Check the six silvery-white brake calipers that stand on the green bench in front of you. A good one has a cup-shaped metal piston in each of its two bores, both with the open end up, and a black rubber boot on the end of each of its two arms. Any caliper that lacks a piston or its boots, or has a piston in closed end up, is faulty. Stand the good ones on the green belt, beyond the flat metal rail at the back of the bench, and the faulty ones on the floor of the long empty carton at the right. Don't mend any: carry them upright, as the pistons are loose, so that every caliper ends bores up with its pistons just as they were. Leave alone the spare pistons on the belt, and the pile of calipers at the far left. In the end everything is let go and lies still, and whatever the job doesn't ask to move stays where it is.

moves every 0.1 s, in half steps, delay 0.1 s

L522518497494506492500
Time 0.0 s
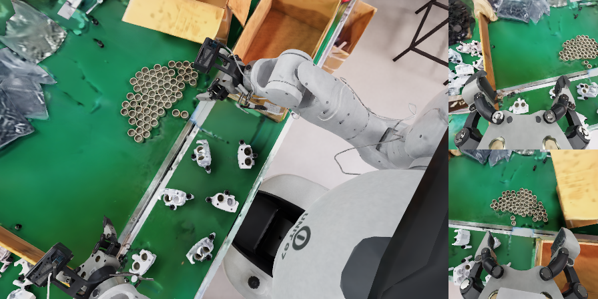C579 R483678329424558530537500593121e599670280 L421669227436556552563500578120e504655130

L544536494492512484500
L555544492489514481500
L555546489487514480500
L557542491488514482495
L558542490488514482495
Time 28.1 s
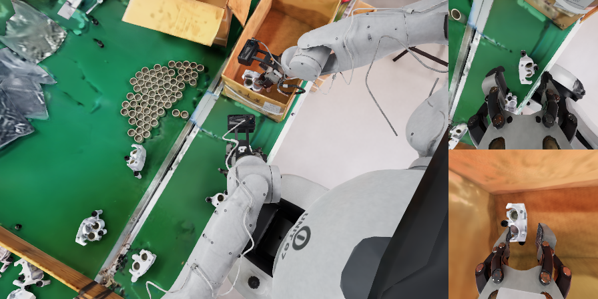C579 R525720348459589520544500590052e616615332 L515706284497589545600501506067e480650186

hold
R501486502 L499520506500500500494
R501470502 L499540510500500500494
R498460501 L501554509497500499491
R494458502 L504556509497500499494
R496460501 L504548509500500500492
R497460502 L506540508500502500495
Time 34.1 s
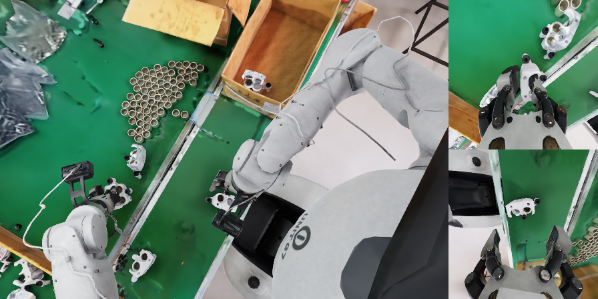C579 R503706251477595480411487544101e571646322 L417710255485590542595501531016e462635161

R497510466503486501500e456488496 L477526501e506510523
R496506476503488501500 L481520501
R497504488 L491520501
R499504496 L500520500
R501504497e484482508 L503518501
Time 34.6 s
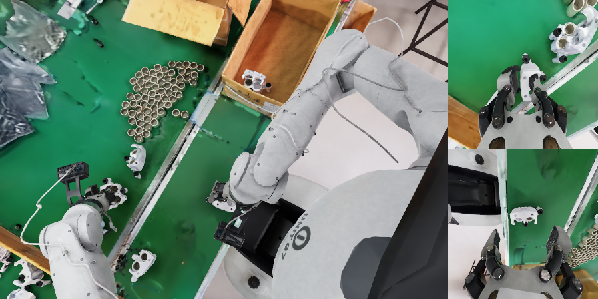C579 R502708246478595480408486536101e565645321 L413715256485589542595501532016e463637165

Re481478511 L504516499
L503516498
L504518499
L504518499
Re486484507 L504512499500502500537
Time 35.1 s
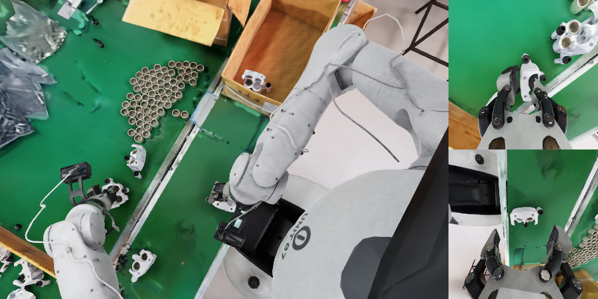C579 R502708245478595480408486536101e563643322 L413719256485589542595501532016e464637166

Re486484507 L502506499500502500537
L503504498499500498530
L502506496499500498511
L502504496
L502504496
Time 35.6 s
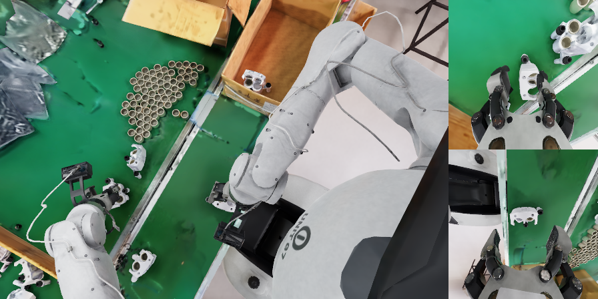C579 R502708245478595480408486535101e561641323 L413719256485589543595501532051e464638167

L503504498
L502504499
hold
hold
hold
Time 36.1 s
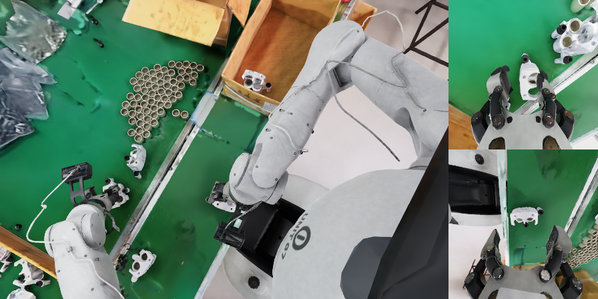C579 R502708245478595480408486536101e561641323 L413719256485589542595501531052e464638167

hold
R497520499 L500498500
R493542497 L500496500
R495556496 L500494500
R494558494 L500492500
R497550495 L496490498
R499542496 L496490498
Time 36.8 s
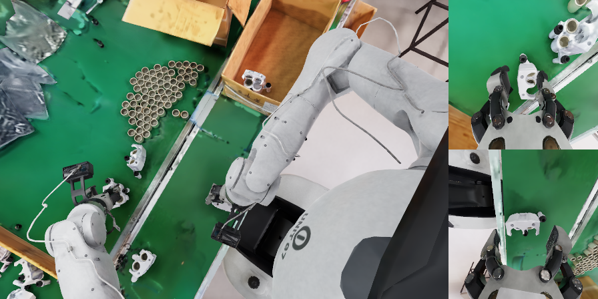C579 R500718244477595480408486536101e561643320 L414719256486589542595501531052e464637167

R501524497502498499460 L494490499
R503510501502498499460 L496490501
R502502499500500500461 L494490499
R501500502500500500471 L494490499
R501500502500500500471 L494490499
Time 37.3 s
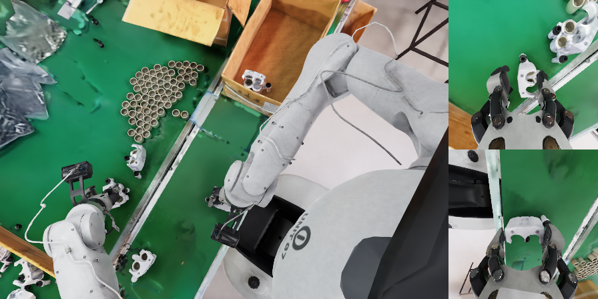C579 R500723244478595480407486535080e560645319 L414717256486590542595500531052e463637166

R501502502500500500471 L496490501
R501480502 L496470501
R501456502 L494450499
R497428499 L493426500
R492416498 L494416502
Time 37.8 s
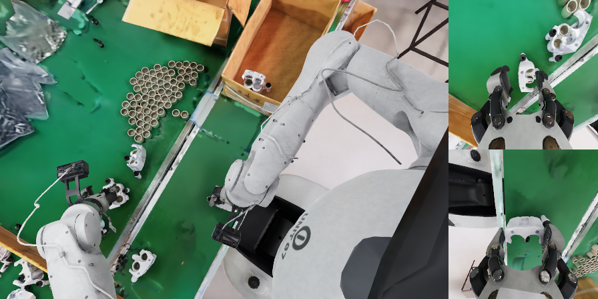C579 R501718244479596481407487535080e560644320 L414711256486590542595500531052e462635164

R492444498 L495444503
R493478500 L495478503
R499496503
L498500497
L498500497
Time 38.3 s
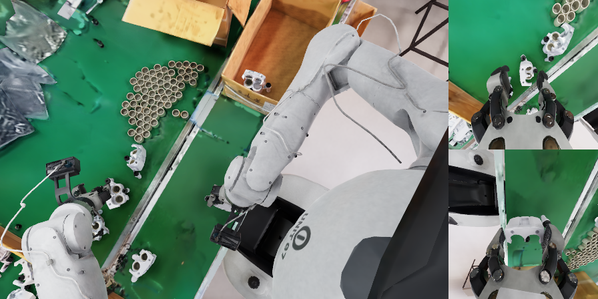C579 R500710244478596480407486535080e559641322 L414702257485589543595501531052e461633162

R499496498 L498500497
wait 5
R504490524500506500490
R509478549500512500490
R508474567501514502490
R508472567501514502490
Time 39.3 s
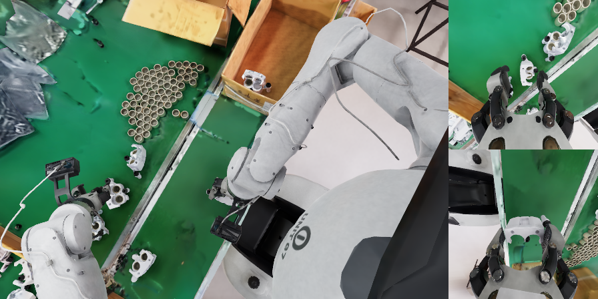C579 R501706250477596481409486540080e563639325 L413702256485589542595501531052e461633161

R510472565500516500490e537458538
R508472567500516500490e538456535
R508472569501516502490
R510472565501516502490
R509470564500516500490
